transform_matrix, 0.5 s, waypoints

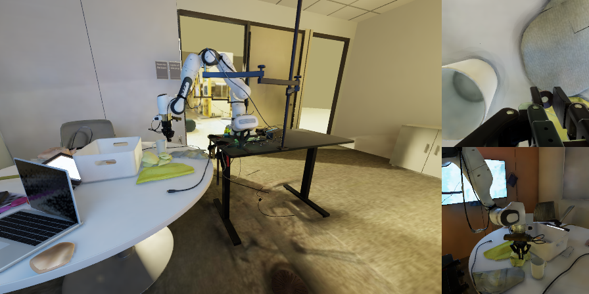R 557 -69 125, -5 -13 -99, -61 79 -7, 17. Camera 519 1218 445, -28 -91 -30, -96 29 0
matrix: -0.788 -0.614 -0.048 0.557 -0.605 0.786 -0.129 -0.069 0.116 -0.073 -0.991 0.125; gripper: 0.017

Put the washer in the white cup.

matrix: -0.869 -0.495 -0.006 0.626 -0.495 0.869 -0.003 -0.141 0.007 0.000 -1.000 0.158; gripper: 0.000
